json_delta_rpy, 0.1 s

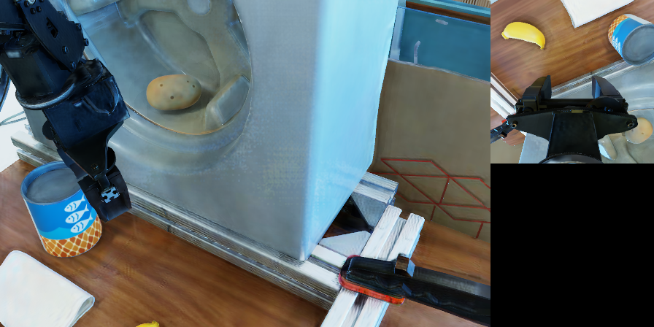R 209 59 153, 18 -1 -98, 39 92 6, 49. Camera 27 -212 421, 63 44 -64, 55 -83 -3

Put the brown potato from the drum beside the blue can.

{"arm": {"position": {"x": 18.3, "y": 13.4, "z": 7.6}, "rotation": {"roll": 0.4, "pitch": -4.4, "yaw": -4.7}}}
